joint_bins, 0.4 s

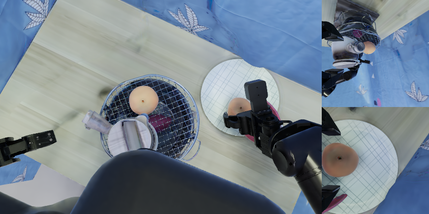R joints -18 -40 55 -98 -51 50 -14, 385 -139 42, 35 26 -90, 60 -80 1, 97. L joints 118 52 35 -133 101 -2 -47, 101 271 295, 67 -70 -26, 7 -29 95, 58. Camera 157 32 965, 15 7 -99, 40 -92 0

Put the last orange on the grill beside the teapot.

126 134 131 140 134 122 133 134 128 128 128 128 128 128 128 139
